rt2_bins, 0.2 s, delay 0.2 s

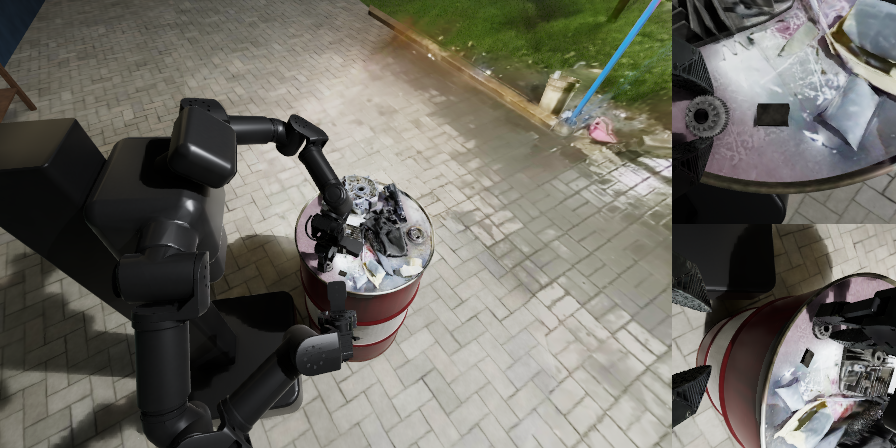R 328 -163 100, 5 57 -82, 100 -8 1, 52. L 329 64 13, 0 0 -100, -59 -81 0, 40. Camera 266 -538 1028, 10 61 -78, 99 -15 0

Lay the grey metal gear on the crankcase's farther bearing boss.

0 128 128 128 128 128 128 112 127 128 136 128 128 128 177
